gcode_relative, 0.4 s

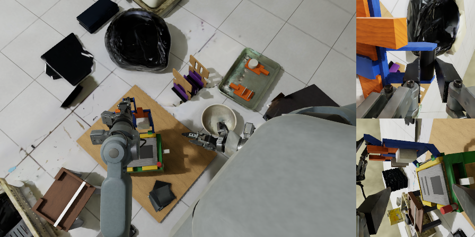R 243 -136 303, 83 38 -40, -37 -17 -91, 78. L 502 -88 347, 57 -54 -62, 44 -43 79, 17. Camera 123 51 1200, 21 -23 -95, -75 -67 0

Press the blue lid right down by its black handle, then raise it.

T1 G91 G1 X0.0 Y0.0 Z0.0 A0.0 B0.0 C0.0 S78.0
T2 G91 G1 X-9.3 Y8.6 Z4.9 A0.0 B0.0 C0.0 S0.0
